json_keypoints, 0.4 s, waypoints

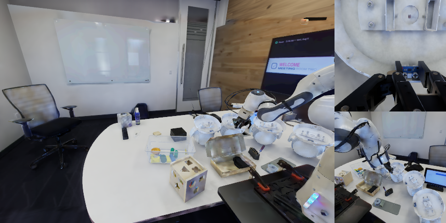R 610 -210 177, 38 -14 -91, -34 -94 0, 29. Camera -150 634 655, 89 -29 -35, -29 -96 3
{"arm": {"points": [564.5, -193.9, 286.6, 618.6, -187.3, 177.0, 602.2, -233.2, 176.9]}}

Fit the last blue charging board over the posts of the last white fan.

{"arm": {"points": [565.4, -194.0, 285.7, 621.8, -181.4, 176.1, 600.7, -239.7, 176.1]}}
